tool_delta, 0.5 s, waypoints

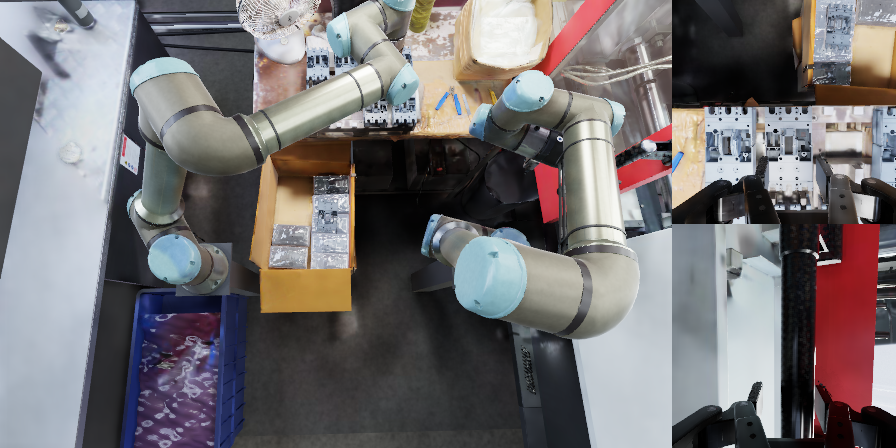R 613 730 301, 92 0 -40, 40 0 92, 48. L 128 893 632, 0 100 0, -100 0 -2, 45. Camera 1109, 0 97 24, 100 0 0

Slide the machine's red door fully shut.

R500470513511500499499 L500500500500500500501
